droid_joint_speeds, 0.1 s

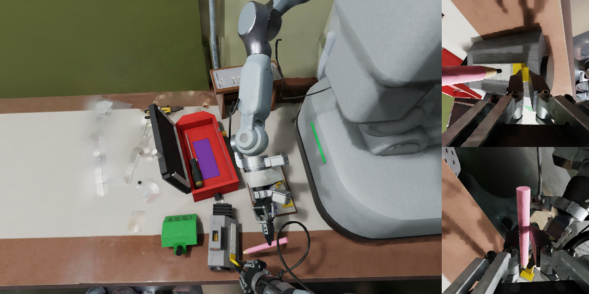R joints -26 77 -68 74 -22 13 -8, 235 279 150, -8 88 -47, 55 43 71, 14. L joints 20 -22 79 -79 100 9 -17, 333 317 74, 37 -50 -78, 48 83 -30, 8. Camera 379 439 911, -3 -54 -84, -100 8 -1

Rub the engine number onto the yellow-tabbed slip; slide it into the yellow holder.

[0.01, 0.09, 0.01, -0.28, 0.00, 0.18, 0.06, 1.00, 0.00, 0.00, 0.00, 0.01, 0.00, 0.00, -0.01, 1.00]
